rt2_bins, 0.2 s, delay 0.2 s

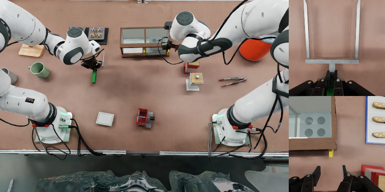R 412 -180 147, 25 1 -97, 4 -100 0, 50. L 333 319 36, 1 0 -100, 3 -100 0, 12. Camera -234 -27 1034, 36 1 -93, 1 -100 -1

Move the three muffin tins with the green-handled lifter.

0 128 128 128 128 128 128 113 134 129 126 128 128 129 255
